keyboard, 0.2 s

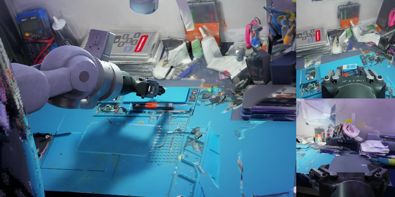R 153 738 516, 8 27 96, 100 -1 -8, 102. L -175 792 910, 35 73 59, 86 0 -50, 40. Camera 852, -16 66 73, 97 23 0

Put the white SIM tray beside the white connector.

L> a24 w15 q2 x7
